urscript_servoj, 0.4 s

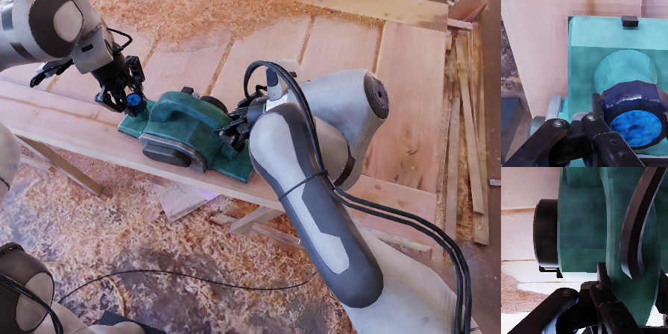R joints 83 3 -48 -98 46 127 -70, 497 167 958, 8 73 -68, -99 10 -1, 34. L joints -17 -2 30 -94 -12 85 106, 521 397 905, -4 -25 -97, 100 -8 -2, 45. Camera 133 -10 1557, 43 14 -89, 31 -95 0
servoj([1.4403, 0.0611, -0.8356, -1.7064, 0.8063, 2.2174, -1.2167]) # right
rq_move(157) # right
servoj([-0.2957, -0.0361, 0.5260, -1.6329, -0.2116, 1.4913, 1.8477]) # left
rq_move(123) # left

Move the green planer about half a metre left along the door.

servoj([1.3943, 0.2267, -0.8116, -1.4468, 0.9145, 2.1190, -1.1239]) # right
rq_move(255) # right
servoj([-0.2135, 0.0549, 0.5949, -1.4400, -0.2635, 1.3517, 1.9958]) # left
rq_move(241) # left
